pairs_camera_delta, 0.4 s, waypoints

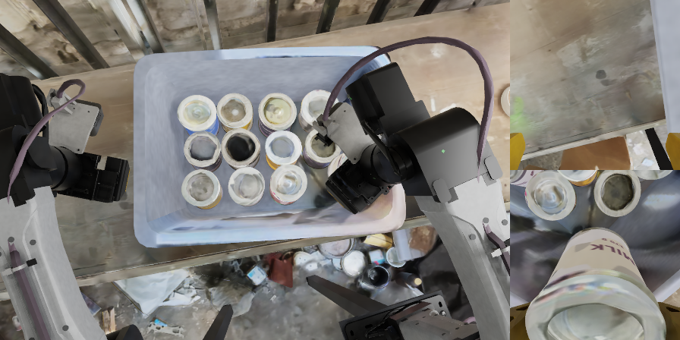R 160 1 644, -5 9 99, 72 -69 10, 69. L -265 0 652, -6 2 100, 98 20 6, 94. Camera 885, 0 -19 -98

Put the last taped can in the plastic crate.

R: position x=-8 y=+13 z=+47 rotation rx=-5.5 ry=+2.2 rz=+1.2 grip=-5 | L: position x=-9 y=+0 z=-7 rotation rx=+0.8 ry=-0.6 rz=+0.9 grip=+1
